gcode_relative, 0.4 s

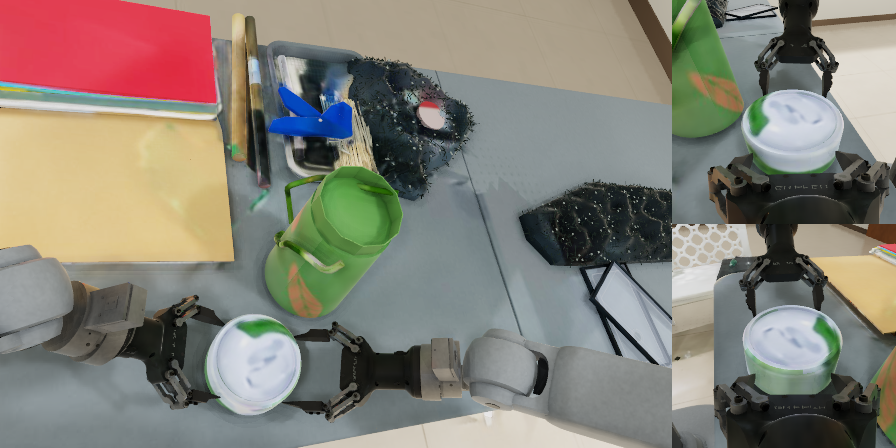R 277 -93 46, 23 78 -58, 96 -28 0, 90. L 300 2 50, -15 -81 -57, -98 18 0, 97. Camera 145 196 811, 39 -44 -81, -19 -90 40

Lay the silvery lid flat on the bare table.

T1 G91 G1 X0.1 Y0.3 Z-11.7 A0.0 B0.0 C0.0 S86.5
T2 G91 G1 X-0.3 Y0.3 Z-11.6 A0.0 B0.0 C0.0 S86.5
